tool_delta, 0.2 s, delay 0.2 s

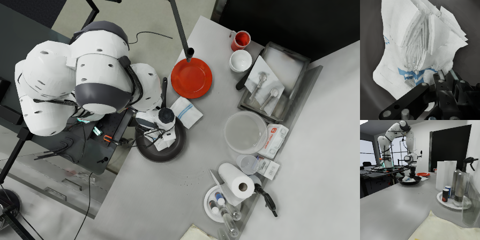R -97 1041 -30, -11 97 -22, 46 25 85, 11. Camera 1080, 0 100 4, 100 0 0

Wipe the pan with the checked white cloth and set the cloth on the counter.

R501485460501500500490
